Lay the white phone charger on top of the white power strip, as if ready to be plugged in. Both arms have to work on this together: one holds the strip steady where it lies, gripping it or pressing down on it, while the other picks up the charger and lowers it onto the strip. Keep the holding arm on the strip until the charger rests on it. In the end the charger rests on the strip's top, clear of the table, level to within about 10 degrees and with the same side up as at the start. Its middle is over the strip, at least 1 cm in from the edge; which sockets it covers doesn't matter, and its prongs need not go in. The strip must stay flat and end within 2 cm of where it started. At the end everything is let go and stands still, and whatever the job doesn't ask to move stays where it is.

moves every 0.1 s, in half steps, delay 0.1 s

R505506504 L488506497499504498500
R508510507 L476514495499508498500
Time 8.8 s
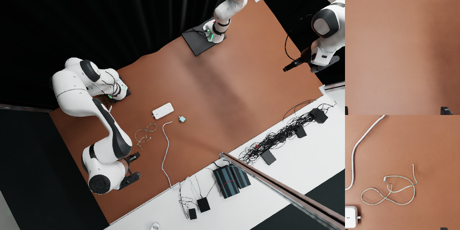C587 R439710202499600501412499452087e387667305 L676713333502600494412499452088e615668439

R521526517500496500500 L442532487495520496488
R532540526 L411550482491530492488
R549560541499494498500 L373568479487540490478
R560574555499492498500 L345582482484548489487
R567584567496492498500 L332588488483552488475
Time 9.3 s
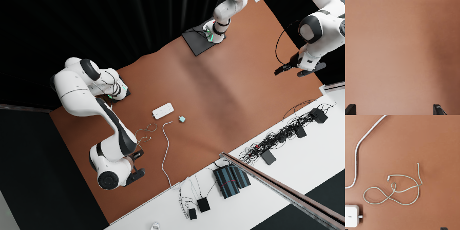C587 R445717205498600502414499449087e388667306 L665720327504599490406500465071e611667442

R569590573496492498500 L329594490482554486484
R568594576496492498500 L330594492480556487475
R567596577498492497500 L333594492481556489482
R566596576498492497500 L336594492480556490478
R564594574498492497500 L339592490480554490487
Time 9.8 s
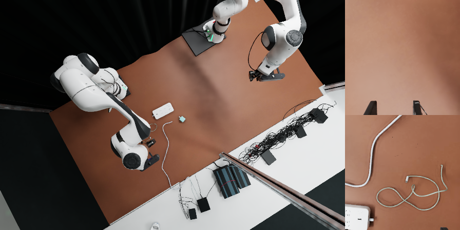C587 R460735217498600502418499443087e388666310 L633737320507598479400507499038e602665452

R567594575498492497500 L337590488480554490475
R569592573496492495500 L339588487481554489484
R570592572496492495500 L339586484483556491475
R572594571499492496500 L340586482483556491482
R572596568499492496500 L342588475481556489490
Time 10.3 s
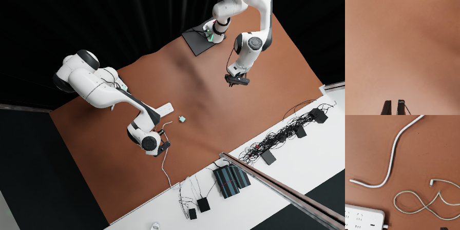C587 R473753230498600500423499437087e390666312 L601755316504594467407515532005e599666454

R575598566499492496500 L344592471483554488500
R577598564500492497500 L344594468483556488500
R579598563500492497500 L342594465483556488500
R580598562500492497500 L340594462484556489500
R581598559500492497500 L337594461486554491500
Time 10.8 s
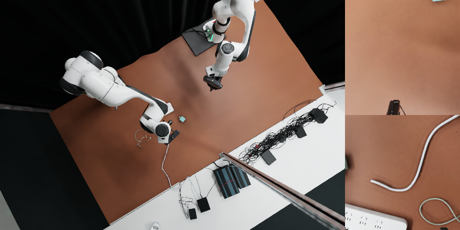C587 R487772244499600501428499431087e396667310 L571771311499590457425528560000e598667444

R579598558499492498500 L332592458487552493500
R579598558499492498500 L327588451485552494500
R580598555497490500500 L323588447485552494500
R580600555494490499500 L323590444486552495500
R579596550494490499500 L327594441486550495500
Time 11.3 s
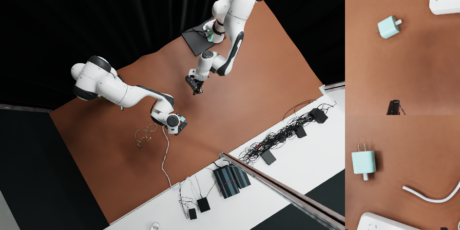C587 R502791257500600502433501426087e406671305 L541788307489586451454540579000e599673423

R581592546497492500500 L327596441485550494500
R574576537497492500500 L341588443485546494500
R568564526497494500500 L352580445486544495500
R554544514 L387558451488532497500
R542530506 L417540458489524499500
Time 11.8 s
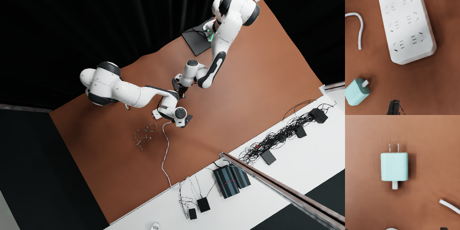C587 R512807268499600502438501422087e417678300 L513805301479584450482547586000e591687403

R530514497 L452520466492516499500
R521504491 L474504472493510500500
R516498491 L487496480496506501500
R513496490 L491492484496506501500
R511498491 L491494489
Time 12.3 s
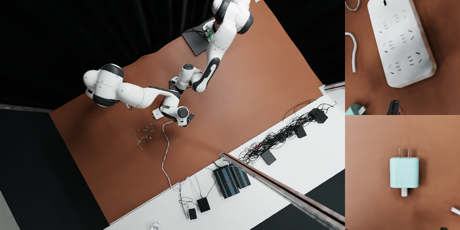C587 R516810269499600502438501422087e420680299 L506809298476583449488549586000e587694397

R511500494 L491496492
R508502497 L494498495
R504502499 L495500496
hold
hold
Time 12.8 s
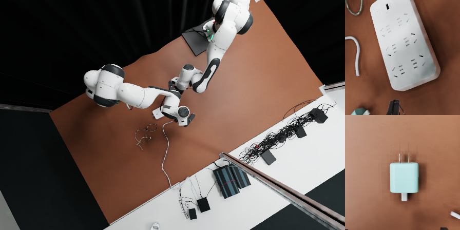C587 R517810268500600500438500422087e421681299 L505808296475582449490550586000e587694397

hold
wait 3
R501506494 L496506495
R504512492 L489514489
R513530480500500500495 L473534471
R519548473500500500495 L456552456
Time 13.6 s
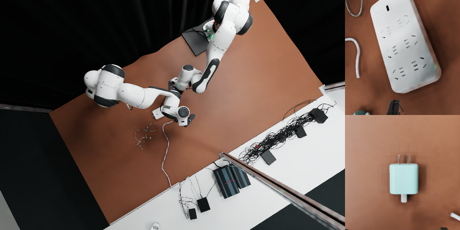C587 R517810268500600500438500422087e422682298 L504809296474582449490551586000e586696396

R525568463500500500492 L449568446
R530584460 L445578441
R529588465500502500492 L460578450
R527584472 L472572461
R522576483500500500492 L487552473
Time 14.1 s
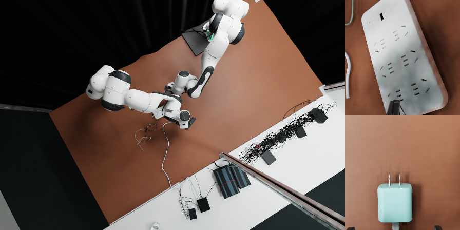C587 R521824261500600500437500422074e428689293 L495822289473582449491550586000e581708389

R517568489 L494534479
R512552493500500500495 L499518483
R509540496 L500512487
R506522495 L503510490
R505510496 L502512493
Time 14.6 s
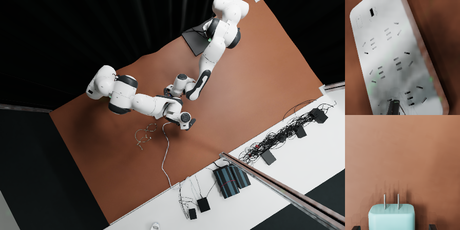C587 R522834260500600500437500422068e433696290 L494827287473582449491550586000e579714387

R505502496500500500495 L502514493
R503500498500500500495 L501514494
R502500496500500500460 L502514496
R500502497500500500460 L502514496
R499502498500500500460 L502510496501494502500
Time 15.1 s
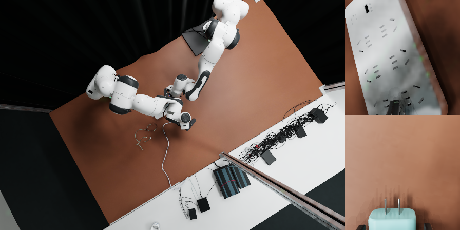C587 R523835260500600500437500422049e434697290 L494829286474582449492551586000e578716386

R499502498500500500460 L500510497501494502500
R500502500500500500460 L502510499501494502500
R500502500500500500460 L502510499501494502500
R500502500500500500460 L502510499501494502500
L503510500501494502500
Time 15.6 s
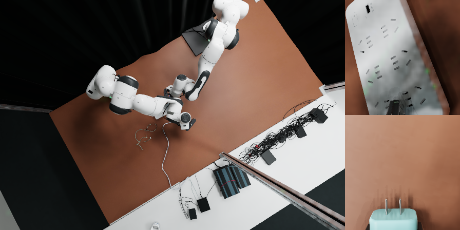C587 R523835260500600500437500422043e434697290 L494829286474582449491551586000e578716386

L503510500
L503510500
L503510500
L504510502
L504510502
